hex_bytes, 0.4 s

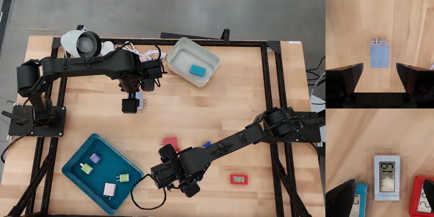R 41 940 33, -15 98 -10, -55 0 84, 70. L -113 870 312, 0 100 0, 4 0 100, 65. Camera 999, 0 96 28, 100 1 0

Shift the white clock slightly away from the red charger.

7DB7FA92D7F87F27E35158008008008008008002C6
